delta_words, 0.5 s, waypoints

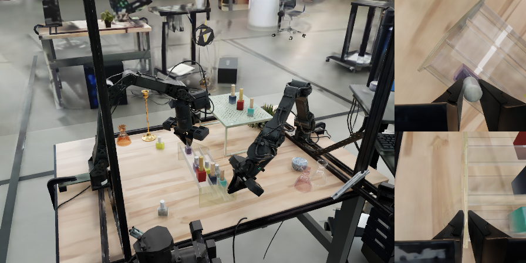R 116 735 918, -67 71 -20, -28 0 96, 4. L -39 676 1139, 11 98 16, 84 0 -54, 15. Camera 789, 0 48 88, 100 0 0

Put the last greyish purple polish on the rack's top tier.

R right 0 tipaway 0 close 4 L down 4 tipaway 0 open 17
